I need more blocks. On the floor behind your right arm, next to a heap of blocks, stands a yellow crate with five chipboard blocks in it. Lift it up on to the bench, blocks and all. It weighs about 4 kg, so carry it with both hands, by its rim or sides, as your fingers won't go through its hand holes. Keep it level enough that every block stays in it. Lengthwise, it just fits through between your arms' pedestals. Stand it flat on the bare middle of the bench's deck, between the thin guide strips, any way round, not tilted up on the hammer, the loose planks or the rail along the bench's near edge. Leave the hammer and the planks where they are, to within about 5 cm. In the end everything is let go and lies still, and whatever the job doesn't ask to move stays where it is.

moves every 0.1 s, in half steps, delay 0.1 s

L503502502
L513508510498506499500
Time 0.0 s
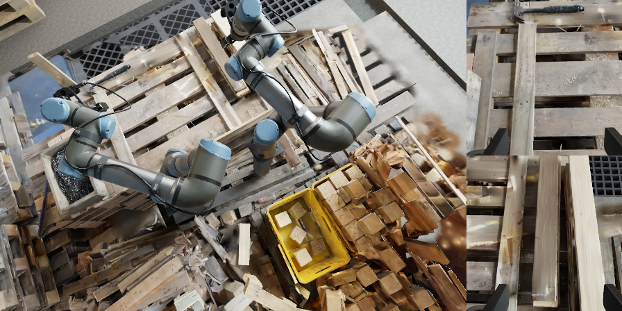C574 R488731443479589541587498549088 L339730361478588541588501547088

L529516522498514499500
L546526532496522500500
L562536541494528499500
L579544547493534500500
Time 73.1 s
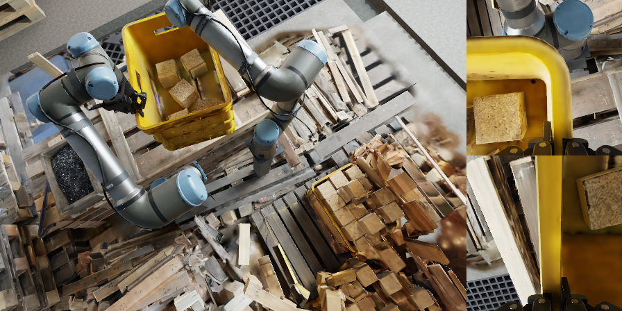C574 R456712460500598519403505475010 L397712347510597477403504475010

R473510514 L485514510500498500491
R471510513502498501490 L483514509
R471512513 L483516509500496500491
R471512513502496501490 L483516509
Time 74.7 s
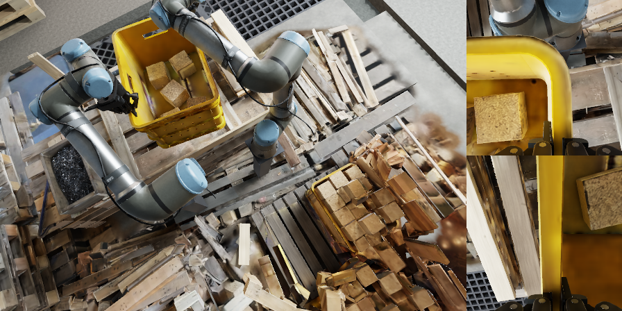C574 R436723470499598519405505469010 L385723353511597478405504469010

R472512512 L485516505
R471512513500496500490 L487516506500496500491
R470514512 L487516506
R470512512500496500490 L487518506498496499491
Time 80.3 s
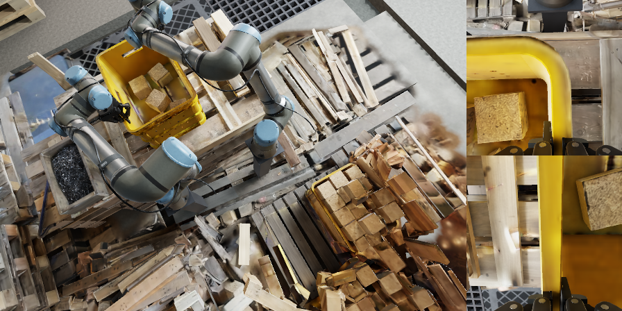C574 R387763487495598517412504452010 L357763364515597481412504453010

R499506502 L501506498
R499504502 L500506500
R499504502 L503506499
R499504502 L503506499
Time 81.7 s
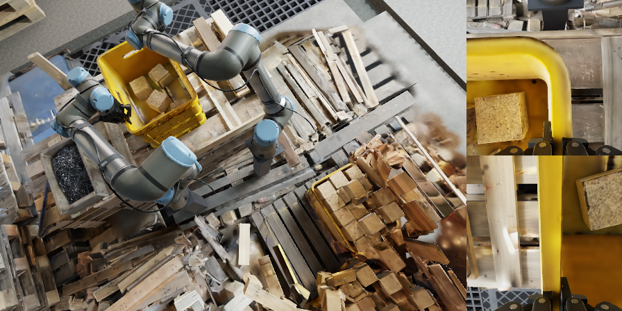C574 R386766487495598518412504452010 L357766364515597481412504453010

R500516500 L498518499
R500508500 L498512499
R500506500 L498508499
R500502500500500500522 L500504500498498499523
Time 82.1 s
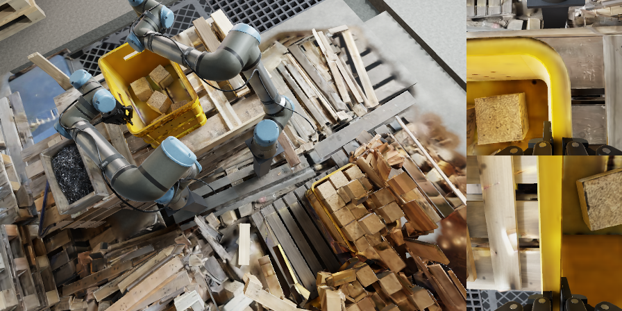C574 R386769487495598518412504452010 L358769364515597481412504453010

R500500500500500500522 L500502500498498499523
R500500500500500500522 L500500500500500500523
R501502498500500500512 L501502498500500500512
hold
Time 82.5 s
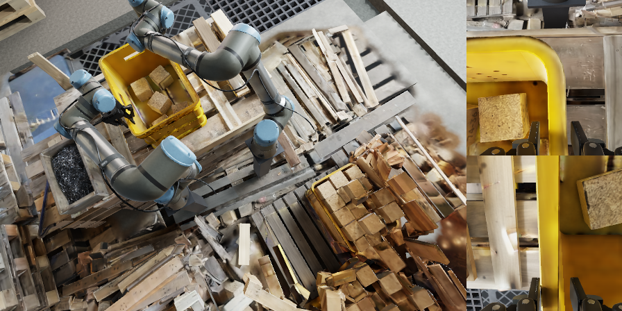C574 R386768488495598518412504452032 L357769364515597481412504453033

hold
hold
hold
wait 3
R500488500500500500540 L500488500500500500540
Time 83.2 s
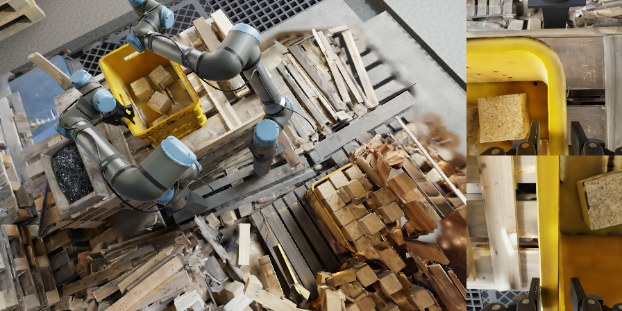C574 R386769487495598518412504452032 L357769364515597480412504452033

R500476500500500500540 L500476500500500500540
R500466500500500500540 L498466499500500500540
R500464500500500500540 L500466500500500500540
R499464502500500500528 L500464500500500500528
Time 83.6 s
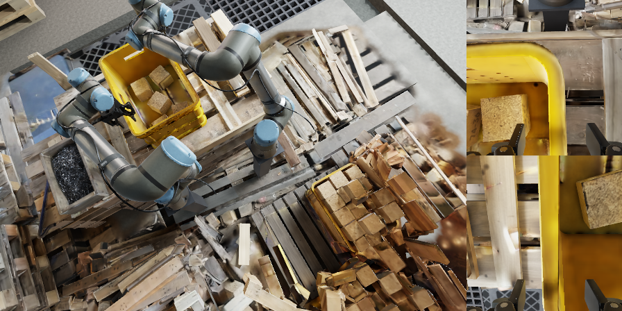C574 R387764487495598518412504452073 L358765364516597480412504452073

R497464501500500500515 L499464502502500501515
R497466501 L499464502
R500470500 L499466502
R499472502 L500466500
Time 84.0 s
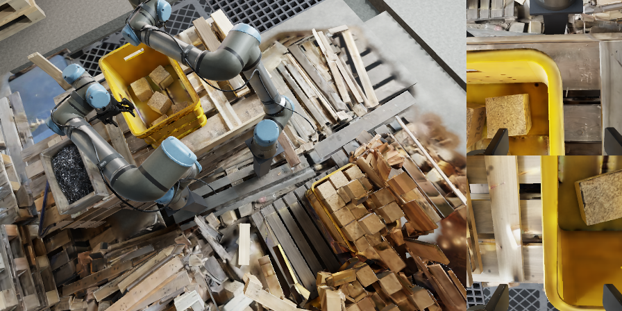C574 R386757487495598518412504452087 L357759364516597480412504452088

R499472502 L500466500
R499468502 L500466500
R499470502 L501464503
R499470502 L501466503
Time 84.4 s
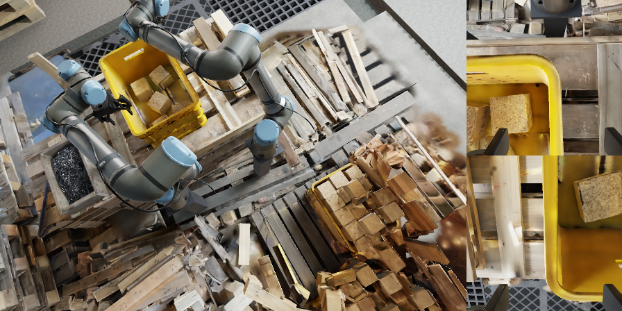C574 R387752487495598518412504452087 L357753364515597480412504452088

R499470502 L499466502
R499470502 L500466500
R499472502 L499468502
R499484502 L501480503
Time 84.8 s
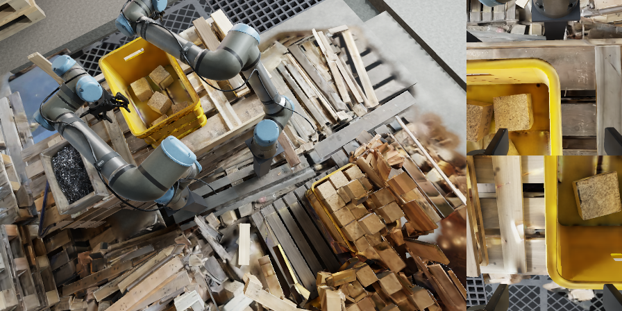C574 R386746487495598518412504452087 L357747364515597480412504452088

R499496502 L499492502
R499504502
R499504502
hold
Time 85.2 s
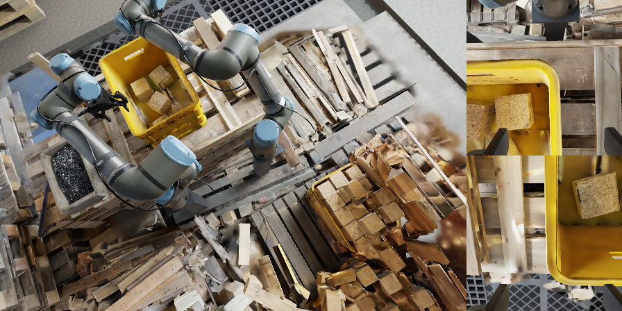C574 R386745487495598518412504452087 L357746364515597480412504452088

hold
hold
hold
hold
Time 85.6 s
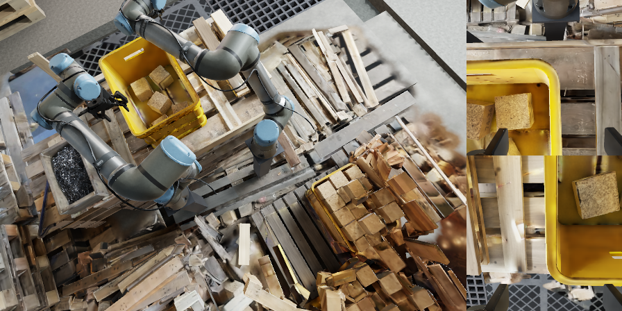C574 R386745487495598518412504452087 L357746364515597481412504452088

hold
hold
hold
hold
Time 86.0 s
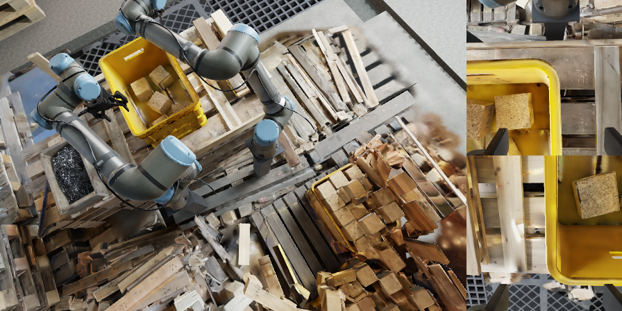C574 R386745487495598518412504452087 L357746364515597481412504452088

hold
hold
hold
hold
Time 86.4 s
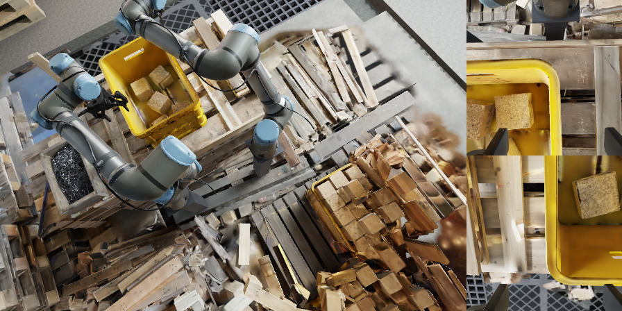C574 R386745487495598518412504452087 L357746364515597481412504452088

done
